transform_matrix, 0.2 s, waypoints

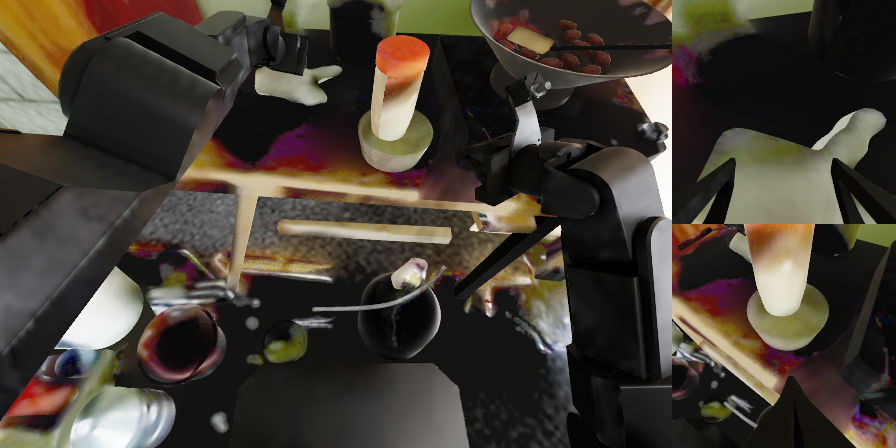R 524 -163 131, 74 40 -54, 48 -88 0, 0. L 876 133 63, 70 -22 -68, -30 -96 0, 72. Base. Camera 218 27 460, 50 0 -87, 0 -100 -1
right matrix: 0.474 0.479 0.739 0.524 0.259 -0.878 0.402 -0.163 0.841 0.001 -0.540 0.131; gripper: 0.000
left matrix: 0.653 -0.297 0.697 0.876 -0.201 -0.955 -0.218 0.133 0.730 0.002 -0.683 0.063; gripper: 0.072
base: 0.000 0.000 0.000

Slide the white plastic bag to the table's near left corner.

right matrix: 0.471 0.481 0.740 0.524 0.261 -0.877 0.403 -0.163 0.842 0.003 -0.539 0.129
left matrix: 0.670 -0.298 0.680 0.872 -0.197 -0.954 -0.224 0.141 0.716 0.016 -0.698 0.045; gripper: 0.073
base: -0.001 0.000 0.000
